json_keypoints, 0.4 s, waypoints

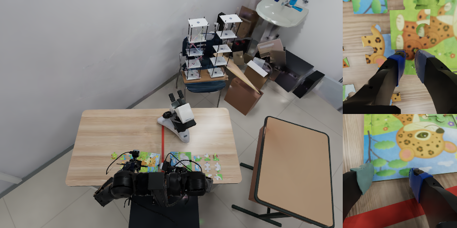R 179 41 15, 25 84 -49, 96 -28 1, 40. L 206 177 41, 34 -4 -94, -11 -99 0, 11. Camera -155 -47 1329, 51 -1 -86, 0 -100 1
{"right": {"points": [149.2, -59.7, 73.7, 150.0, 48.9, 14.7, 207.5, 32.4, 15.3]}, "left": {"points": [165.4, 181.7, 154.4, 203.9, 161.6, 41.5, 207.4, 192.2, 41.4]}}

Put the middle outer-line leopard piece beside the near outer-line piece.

{"right": {"points": [140.0, -71.9, 63.8, 137.8, 30.7, -5.2, 195.6, 14.7, -4.7]}, "left": {"points": [154.8, 242.9, 154.0, 194.1, 224.6, 41.5, 197.8, 249.3, 41.5]}}
